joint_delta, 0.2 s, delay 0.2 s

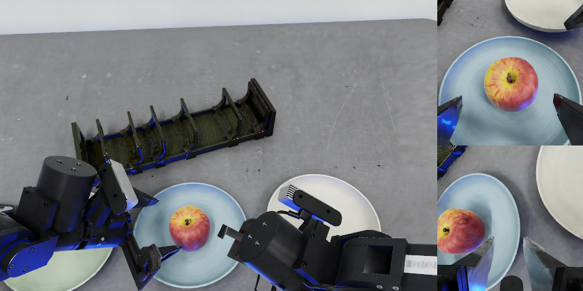R joints 63 68 32 -20 26 81, 195 -85 83, 61 25 -75, -27 -83 -49, 29. L joints -34 75 29 2 23 22, 234 57 84, 32 -70 -64, -91 -41 0, 90. Camera -46 -15 621, 63 -4 -78, -6 -100 0

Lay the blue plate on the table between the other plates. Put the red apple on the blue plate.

R500500500500500500501 L545402505364536544501
